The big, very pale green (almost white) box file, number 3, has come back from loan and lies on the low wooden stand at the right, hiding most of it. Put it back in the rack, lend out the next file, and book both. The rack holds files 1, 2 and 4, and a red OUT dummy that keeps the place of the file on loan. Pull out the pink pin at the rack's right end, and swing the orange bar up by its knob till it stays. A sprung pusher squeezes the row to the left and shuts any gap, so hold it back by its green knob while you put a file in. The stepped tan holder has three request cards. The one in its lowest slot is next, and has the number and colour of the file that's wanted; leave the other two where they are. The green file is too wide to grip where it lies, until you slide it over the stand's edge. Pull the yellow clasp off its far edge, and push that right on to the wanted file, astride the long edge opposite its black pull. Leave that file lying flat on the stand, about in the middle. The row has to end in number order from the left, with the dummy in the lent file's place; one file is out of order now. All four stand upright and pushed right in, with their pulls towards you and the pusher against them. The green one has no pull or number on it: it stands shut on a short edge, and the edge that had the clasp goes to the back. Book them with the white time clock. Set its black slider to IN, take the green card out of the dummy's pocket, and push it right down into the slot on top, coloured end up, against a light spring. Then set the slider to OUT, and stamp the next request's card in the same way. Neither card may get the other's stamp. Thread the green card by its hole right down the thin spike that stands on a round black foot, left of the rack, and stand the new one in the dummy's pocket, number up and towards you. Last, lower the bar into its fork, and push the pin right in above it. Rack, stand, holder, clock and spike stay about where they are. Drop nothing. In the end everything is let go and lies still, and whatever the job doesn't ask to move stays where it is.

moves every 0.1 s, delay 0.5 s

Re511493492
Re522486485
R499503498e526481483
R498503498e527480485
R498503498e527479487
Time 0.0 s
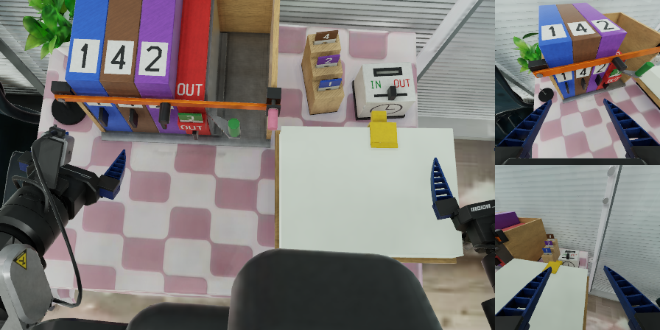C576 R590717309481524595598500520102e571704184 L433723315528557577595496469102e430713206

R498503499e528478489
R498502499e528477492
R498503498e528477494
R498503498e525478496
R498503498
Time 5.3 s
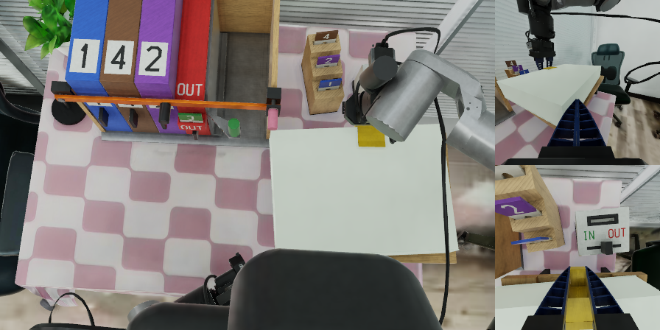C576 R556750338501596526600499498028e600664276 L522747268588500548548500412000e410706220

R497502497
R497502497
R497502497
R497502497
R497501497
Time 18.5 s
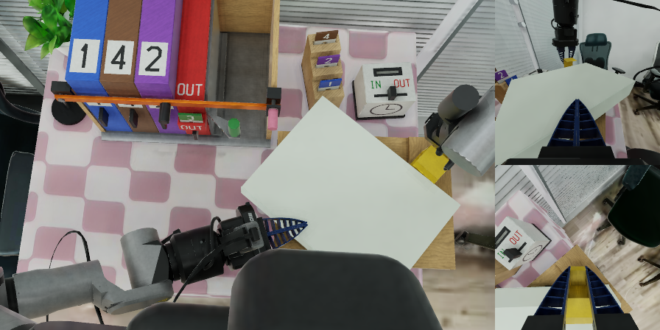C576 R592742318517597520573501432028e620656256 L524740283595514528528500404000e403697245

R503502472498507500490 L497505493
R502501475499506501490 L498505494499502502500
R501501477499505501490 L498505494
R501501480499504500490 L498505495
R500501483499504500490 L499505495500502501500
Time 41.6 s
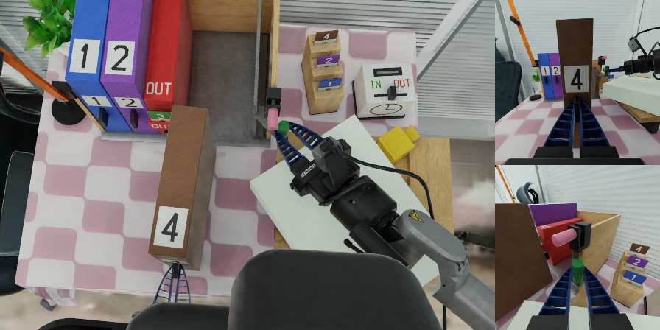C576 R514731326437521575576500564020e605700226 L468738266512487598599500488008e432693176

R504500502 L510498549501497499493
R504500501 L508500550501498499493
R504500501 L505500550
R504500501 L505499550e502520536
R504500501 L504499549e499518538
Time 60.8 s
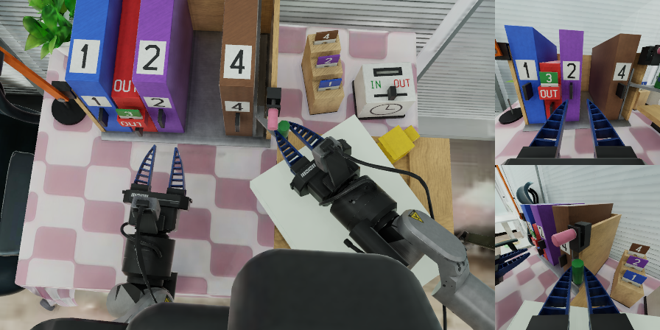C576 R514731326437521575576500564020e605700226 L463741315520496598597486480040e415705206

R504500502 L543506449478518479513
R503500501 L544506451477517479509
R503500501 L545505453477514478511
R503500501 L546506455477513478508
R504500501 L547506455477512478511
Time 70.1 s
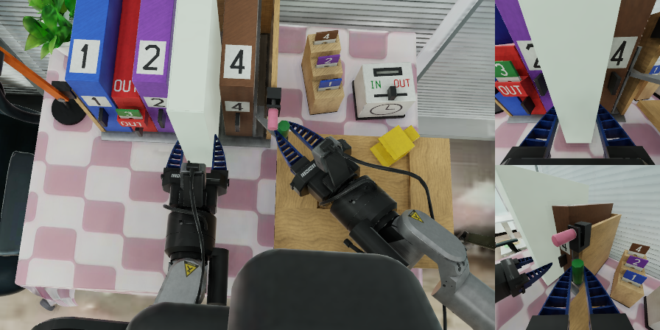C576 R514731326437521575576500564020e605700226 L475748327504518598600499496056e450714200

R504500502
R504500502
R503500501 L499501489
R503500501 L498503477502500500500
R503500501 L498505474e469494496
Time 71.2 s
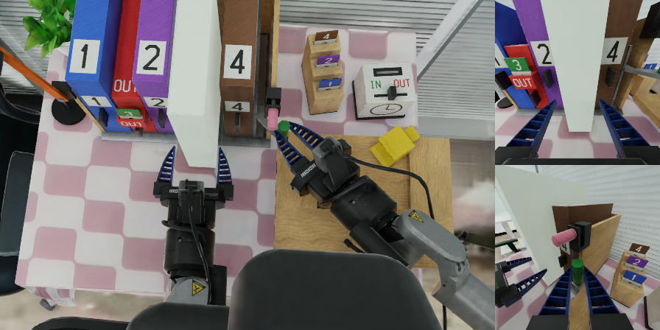C576 R514731326437521575576500564020e605700226 L474748319504514599600500496083e441713199

R504500502 L502498517501500501489e498506518
R503500501 L502497525501500499488e499507522
R503500501 L502497528501500500493
R503500501 L502498527500500500495
R504500502 L501499524
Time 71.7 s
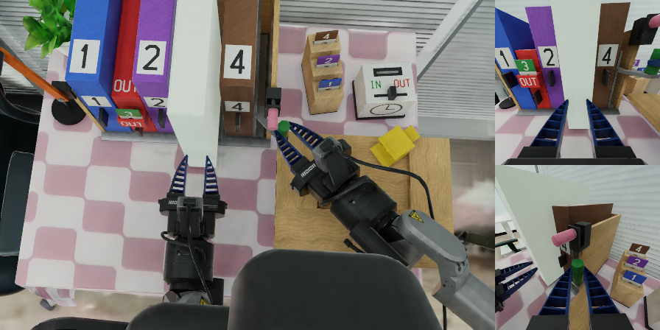C576 R514731326437521575576500564020e605700226 L475747317504506600600500496032e435713201

R504500502 L500499519
R503500501 L500500514e496503517
R503500501 L500500512e494502517
R503500501 L502500511
R504500502 L501500507
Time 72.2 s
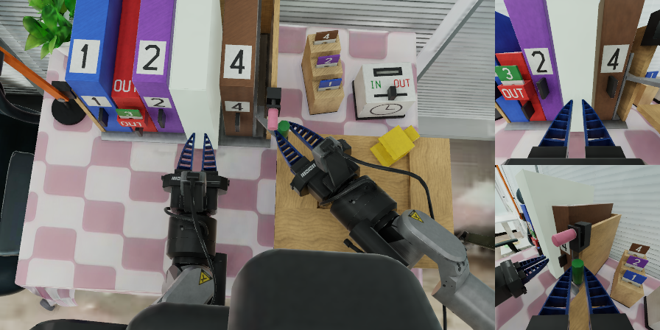C576 R514731326437521575576500564020e605700226 L476747329505505600600500495017e436716210

R504500502 L500500503
R503500501 L498499485
R503500501 L497498468
R503500501 L493501466
R504500502 L489501475
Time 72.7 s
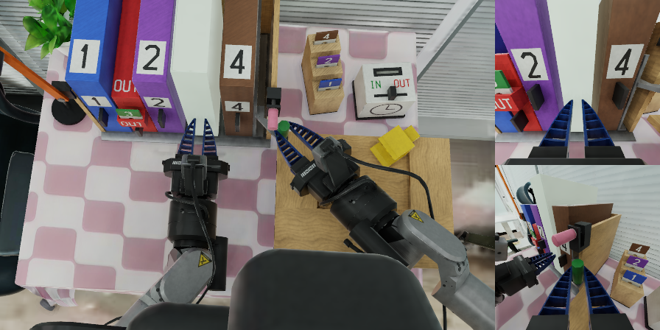C576 R514731326437521575576500564020e605700226 L476747335505505600600500495017e435717215

R504500502 L477499488501500500500
R503500501 L469499496502500500500
R503500501 L452498502503499501508
R503500501 L440497504504499500508
R504500502 L435497504504500501510
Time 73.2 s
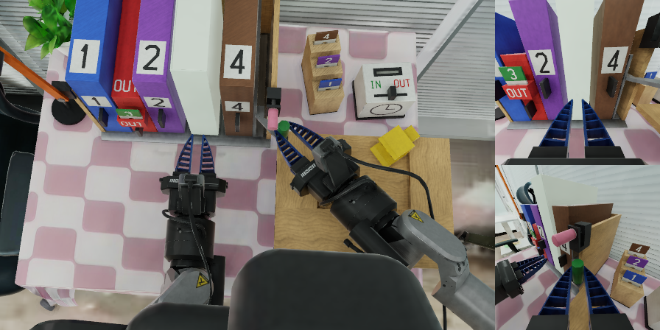C576 R514731326437521575576500564020e605700226 L474746325505505600600500495017e432715210

R504500502 L436498504504500502506
R503500501 L442499504504500502507
R503500501 L450499504503500501505
R503500501 L473498503e493494500
R504500502 L492498502e501500496
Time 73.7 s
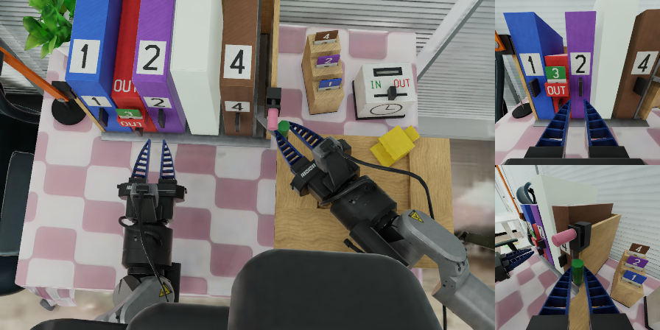C576 R514731326437521575576500564020e605700226 L452744324505499600600498495025e417708210

R504500502 L499501499
R503500501
R503500501
R503500501
R504500502
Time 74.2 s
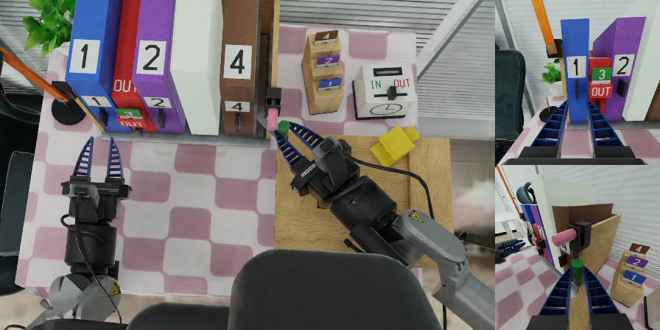C576 R514731326437521575576500564020e605700226 L430744324505494600600500495033e406701213

R504500502
R503500501
R503500501
R503500501
R504500502
R504500502
R503500501 L500500509500500500496
R503500501 L501499517
R503500501 L501497522501500500493
R504500501 L501498523501500500495
R504500502 L501498523500499500493
R503500502 L501498523500499500495
R503500501 L501498514501500500476
R503500501 L500498505501500500478
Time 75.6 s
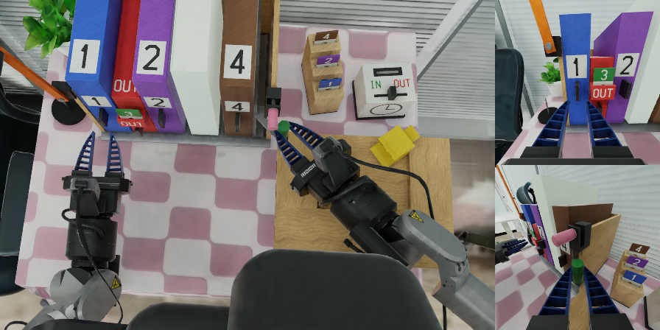C576 R514731326437521575576500564020e605700226 L430744328505495600600500495029e407702214

R503500501 L499500501500500500492
R504500502 L498500501500500500493
R504500502 L498500501500500500493
R503500501 L499500501
R503500501
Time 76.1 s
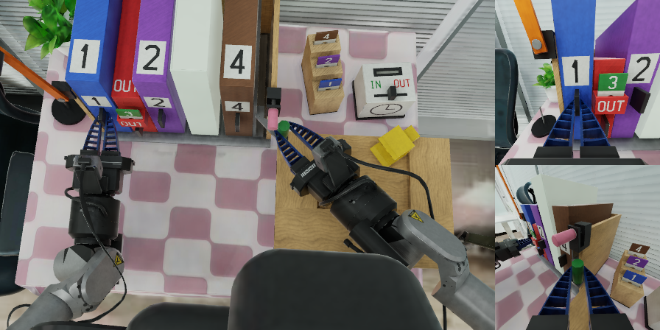C576 R514731326437521575576500564020e605700226 L430743337505494600600500495008e408704219

R503500501 L497498484
R504500502 L496497467
R504500502 L495499454
R503500501 L494499450e496486463
R503500501 L494500447e498485463
R503500501 L494499448
R504500502 L495499448
R504500502 L494500448
R503500501 L494500447
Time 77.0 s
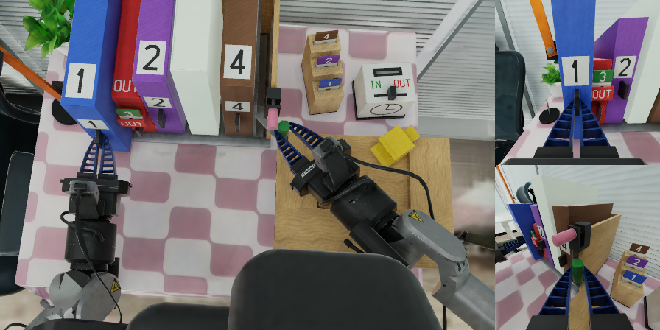C576 R514731326437521575576500564020e605700226 L430743320505494600600500495008e406700209

R503500501 L495500448
R503500501 L495499448
R503500501 L495499447e507484475
R504500502 L495499452e508486477
R504500502 L494498457
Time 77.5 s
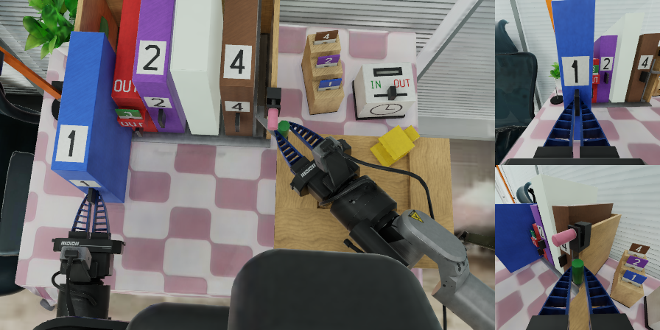C576 R514731326437521575576500564020e605700226 L428742296505494600600500495008e406692195

R503500501 L497498477
R503500501 L500501493
R503500501
R504500502
R504500502
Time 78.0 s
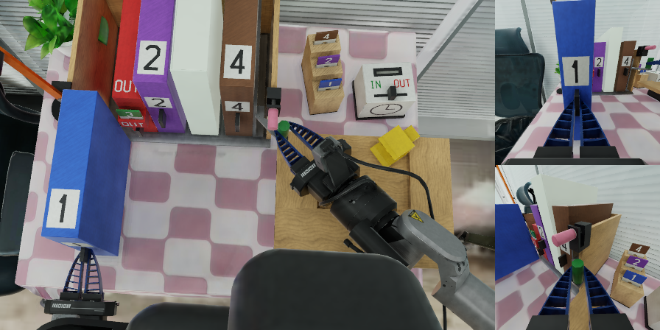C576 R514731326437521575576500564020e605700226 L427741268505494600600500495008e408684184

R503500501
R503500501
R503500501
R504500502
R504500502
R503500501
R503500501
R503500501
R494500502 L501500493498503489493
R485500503 L502500486495506478493
R480500504 L503501481493509472493
R479500504 L503501479493510468493
R478500504 L509502480492510467493
R478500504 L515502482492509467493
R479500504 L524503483490508467493
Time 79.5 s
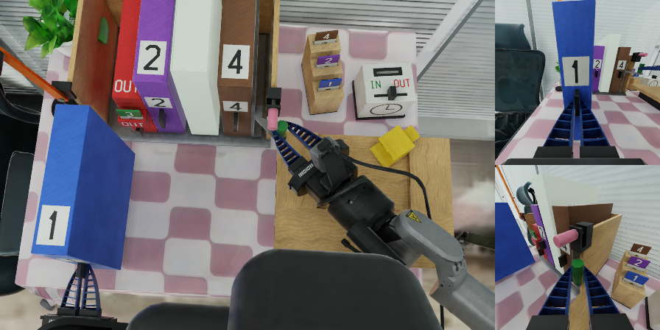C576 R511731326437521575577500564020e603701227 L428741264508495600598483491008e406682184

R479500504 L529504485489508467493
R483500503 L536504487488507467493
R488500503 L540504488488506468493e507508498
R491500503 L545504490488506471493e508510498
R491500503 L544504491489507475493
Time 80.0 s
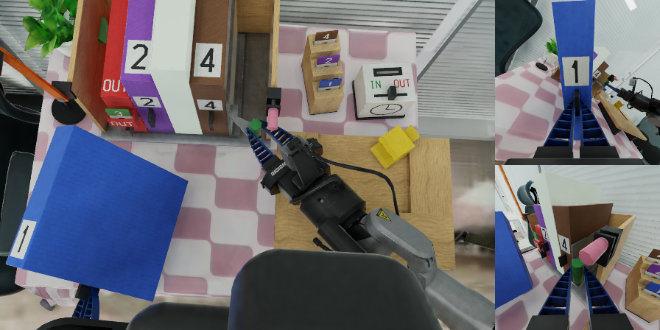C576 R499731327437521575577500564020e596706231 L434742254522498597565426483008e402680188

R496500502500501500528 L545502494493508481493
R500500502500501500528 L546502497495509488493
R500499501500500500519 L546502499497511493493
L546501500499511497493e501514515
R511496488 L546501502500511499493e501515517
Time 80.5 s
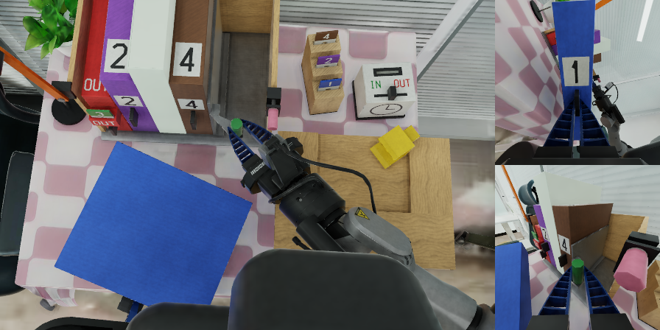C576 R492731327437521575577500564020e590708233 L455744249534501594512401496008e404685189

R523493475499500500500 L547500502500512499493
R538493480494502497500 L545500504500512499493
R546492491490503494500 L544500506500512499493
R552487500489503491500 L541499511501512500493
R557486504487504490500 L540499514501512500493
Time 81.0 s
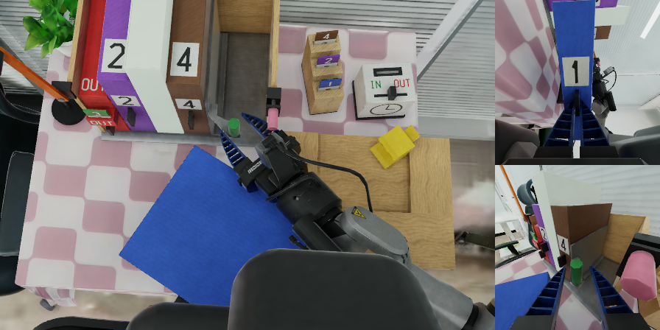C576 R493730326438521575577499564047e593706233 L479745249551500586500400500008e406691194

R560485507487504489500e544430528 L536498518501512500493
R560485508487504489500e536424524 L533498521500512499493e500513535
R562488508485508490500 L526500519500508499493e502513533
R562490507483512491500 L522501515501506500493
R554494507483520495500 L517504509500504500493
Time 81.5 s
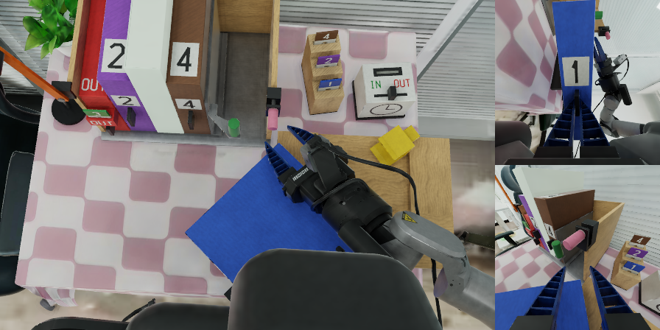C576 R515729321445541573580503559047e610692234 L499746253567501574500400501008e407698202

R549498509483527497500 L512506508
R533504504484529501500 L507505504
R522504505487531503500 L502501502
R515508502487531504500 Le499501509
R515508503488531503500 Le499501510
